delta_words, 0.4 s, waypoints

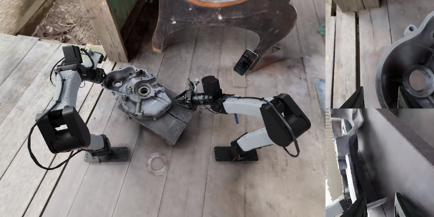R 70 730 434, -88 43 18, 44 90 -4, 31. L -302 661 541, 18 78 60, 96 1 -30, 36. Camera 850, 0 88 47, 100 0 0

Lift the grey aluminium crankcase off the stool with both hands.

R left 15 up 28 away 12 tipaway 5 cw 1 tipleft 7 open 1 L right 3 down 1 away 4 tipaway 1 cw 1 tipright 1 close 1
